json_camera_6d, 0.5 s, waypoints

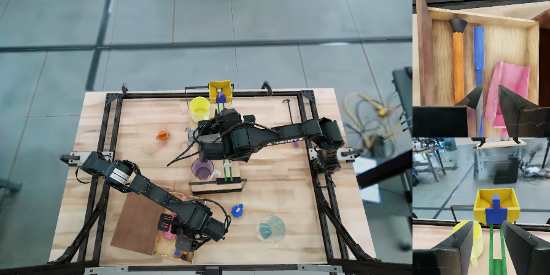R 52 -87 860, -18 -73 66, 98 -12 13, 30. L -94 345 916, -29 57 77, -95 -29 -13, 16. Camera 1036, -2 -40 -92
{"right": {"position": [0.052, -0.087, 0.860], "rotation": [0.016, -0.669, -0.743, 0.983, -0.124, 0.133], "gripper": 0.030}, "left": {"position": [-0.094, 0.345, 0.916], "rotation": [-0.148, 0.767, -0.625, -0.947, -0.292, -0.134], "gripper": 0.016}}

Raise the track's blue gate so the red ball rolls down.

{"right": {"position": [0.059, -0.122, 0.887], "rotation": [-0.032, -0.626, -0.779, 0.998, -0.065, 0.011], "gripper": 0.030}, "left": {"position": [-0.094, 0.345, 0.916], "rotation": [-0.150, 0.767, -0.624, -0.947, -0.293, -0.133], "gripper": 0.016}}
